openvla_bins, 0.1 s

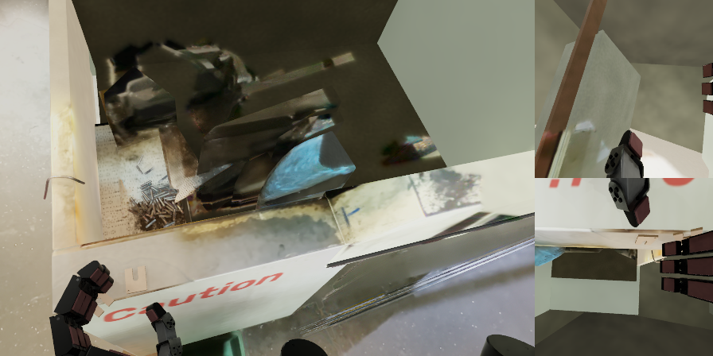R -222 207 648, -51 -5 86, -51 -78 -35, 73, tips -27 90 163, -10 165 189, -16 188 165, -15 209 138. L -678 342 409, -30 -38 88, 7 91 42, 122, tips -34 -91 164, 69 -223 214, 64 -250 188, 61 -267 155. Camera 700, 14 -49 -86

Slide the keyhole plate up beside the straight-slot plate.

128 128 128 128 127 127 157 128 128 128 128 128 128 128 128 128 128 128 128 128 128 128 128 128 128 255 128 128 128 128 128 128 128 128 128 128 128 128
